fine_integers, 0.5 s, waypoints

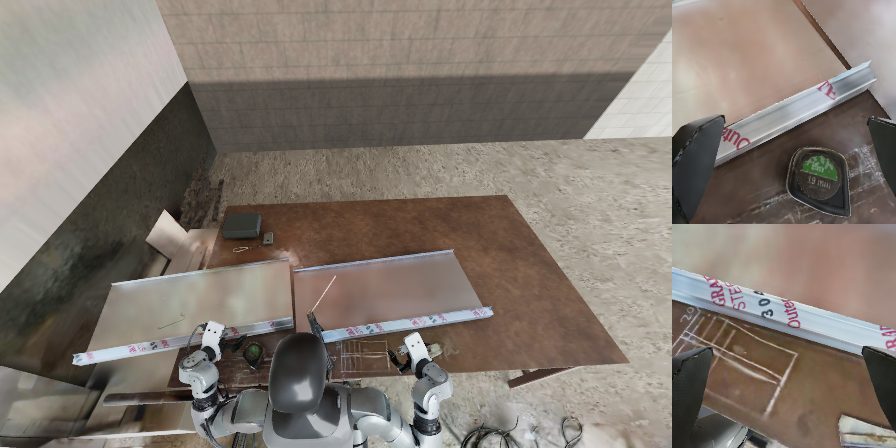R 172 -269 188, 71 35 -61, 43 -90 -2, 82. L 220 280 174, 74 -32 -59, -35 -93 6, 82. Camera -69 -64 1052, 66 0 -75, -1 -100 0
17164,-26920,18790,-25801,-5725,-12662,8180,21998,27973,17365,25859,-4286,12992,8180

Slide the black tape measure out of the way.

17164,-26920,18790,-25801,-5725,-12662,8180,19790,25770,10368,27528,-5572,10015,8180
